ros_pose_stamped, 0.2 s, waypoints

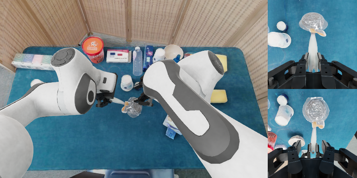R 459 30 245, -4 57 -82, -100 -6 0, 47. L 445 152 181, 0 -24 -97, -100 1 0, 19. Camera 243 21 854, 36 4 -93, 13 -99 1
right_pose: {position: {x: 0.4595, y: 0.0302, z: 0.2448}, orientation: {x: -0.695, y: 0.654, z: 0.218, w: 0.205}}
right_gripper: {position: 0.0470}
left_pose: {position: {x: 0.4446, y: 0.1520, z: 0.1807}, orientation: {x: 0.698, y: -0.706, z: 0.086, w: 0.084}}
left_gripper: {position: 0.0192}

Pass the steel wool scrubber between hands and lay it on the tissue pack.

right_pose: {position: {x: 0.4548, y: 0.0279, z: 0.2470}, orientation: {x: -0.696, y: 0.653, z: 0.218, w: 0.205}}
left_pose: {position: {x: 0.4494, y: 0.1314, z: 0.1849}, orientation: {x: 0.709, y: -0.692, z: 0.094, w: 0.093}}
left_gripper: {position: 0.0004}
